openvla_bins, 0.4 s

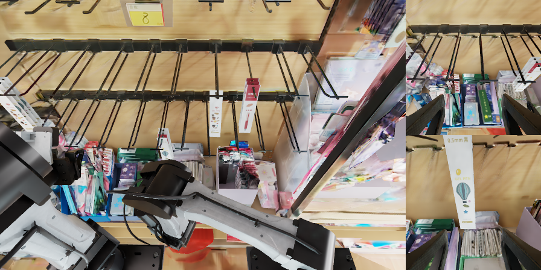R -118 139 805, 0 -68 74, 100 1 0, 60. L -339 45 594, 0 -42 91, 100 0 0, 63. Camera 1051, -1 -61 -79

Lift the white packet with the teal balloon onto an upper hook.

118 118 151 133 127 127 160 128 128 128 128 128 128 161
